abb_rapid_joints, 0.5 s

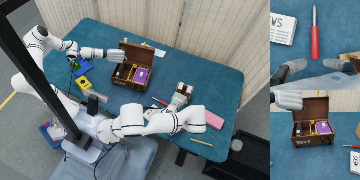R joints 32 -77 12 -100 -29 58 -44, 390 -310 52, 4 33 -94, 99 -12 0, 30, tips -2 94 123, -15 120 150, -15 87 76, -34 79 72, -51 80 66. L joints -59 -74 -9 -77 109 44 49, 500 91 194, 64 2 -76, 7 -100 3, 12, tips 0 95 117, 21 112 146, 21 87 84, 37 78 73, 54 80 67. Camera -237 -341 1155, 48 22 -85, 42 -91 1
T_ROB_R: MoveAbsJ [32.3,-77.4,12.3,-99.9,-29.3,57.9,-43.6], vmax, fine, tool0;
T_ROB_R: g_MoveTo 29.9;
T_ROB_R: Set_thumb [-2.4,94.0,122.9];
T_ROB_R: Set_index [-14.6,119.7,150.4];
T_ROB_R: Set_middle [-15.4,86.7,76.4];
T_ROB_R: Set_ring [-34.2,78.5,72.4];
T_ROB_R: Set_little [-51.5,80.5,66.3];
T_ROB_L: MoveAbsJ [-58.9,-74.5,-9.1,-77.2,109.0,43.8,49.0], vmax, fine, tool0;
T_ROB_L: g_MoveTo 12.2;
T_ROB_L: Set_thumb [0.3,95.5,116.6];
T_ROB_L: Set_index [20.9,111.9,146.4];
T_ROB_L: Set_middle [21.2,86.7,83.8];
T_ROB_L: Set_ring [37.0,77.7,72.6];
T_ROB_L: Set_little [54.3,79.9,67.2];

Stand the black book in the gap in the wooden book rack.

T_ROB_R: g_MoveTo 35.1;
T_ROB_R: Set_thumb [-2.3,94.4,122.2];
T_ROB_L: MoveAbsJ [-67.1,-75.1,-0.1,-72.1,112.1,42.9,21.0], vmax, fine, tool0;
T_ROB_L: g_MoveTo 29.7;
T_ROB_L: Set_thumb [1.2,93.6,120.7];
T_ROB_L: Set_index [20.9,116.5,148.1];
